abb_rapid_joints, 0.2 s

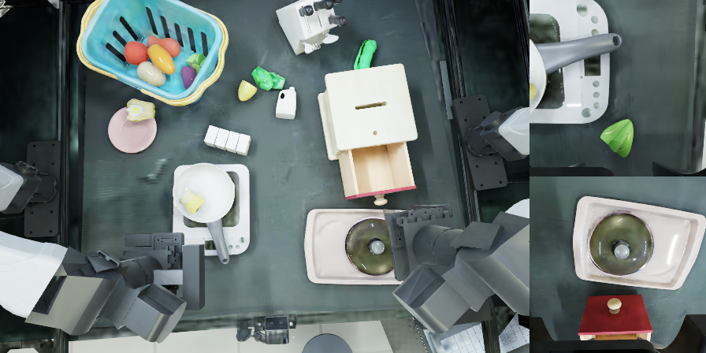R joints 34 96 83 -79 4 -54, -124 -221 152, 7 1 -100, -3 100 1, 46. L joints -32 97 69 -56 -4 -31, -176 231 82, -1 -14 -99, -100 8 0, 74. Camera -114 4 721, 13 -1 -99, -11 -99 -1
T_ROB_R: MoveAbsJ [34.3,95.8,82.8,-78.9,3.8,-54.3], vmax, fine, tool0;
T_ROB_R: g_MoveTo 46.2;
T_ROB_L: MoveAbsJ [-32.1,96.7,69.5,-55.8,-3.9,-31.0], vmax, fine, tool0;
T_ROB_L: g_MoveTo 74.0;

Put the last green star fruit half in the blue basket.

T_ROB_R: MoveAbsJ [34.3,95.8,82.8,-78.9,3.8,-54.5], vmax, fine, tool0;
T_ROB_R: g_MoveTo 46.1;
T_ROB_L: MoveAbsJ [-31.9,99.2,64.9,-48.9,-3.9,-30.6], vmax, fine, tool0;
